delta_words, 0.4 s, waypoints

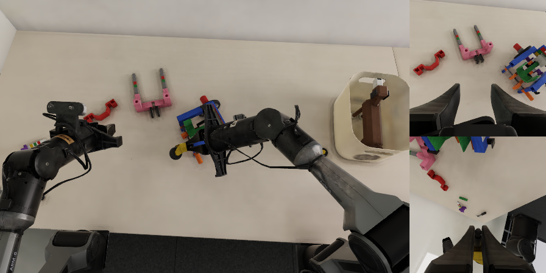R -30 660 241, -74 67 6, 22 32 -92, 7. L -238 640 277, 22 74 63, 98 -14 -17, 37. Camera 878, 0 93 37, 100 0 0

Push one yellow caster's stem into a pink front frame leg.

R left 8 up 47 away 27 tipnear 3 cw 10 tipleft 10 close 7 L right 97 up 44 near 29 tipnear 7 cw 6 tipright 27 open 1
